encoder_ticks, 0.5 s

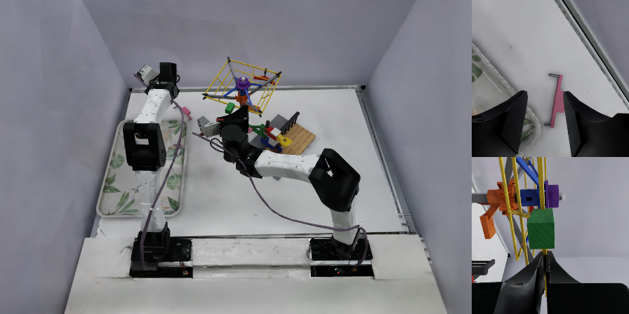R joints 57 113 78 33 56 -88, 411 25 270, 100 1 -4, 4 0 100, 4. L joints -2 132 117 -31 -30 -49, 597 344 128, 61 48 -64, 76 -59 28, 43. Camera -173 54 959, 50 0 -87, -1 -100 0
2691,3338,2935,2427,2685,1045,4,2020,3548,3381,1690,1701,1487,43

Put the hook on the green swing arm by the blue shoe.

2626,3207,2742,2521,2459,1024,0,2009,3569,3408,1674,1697,1499,44
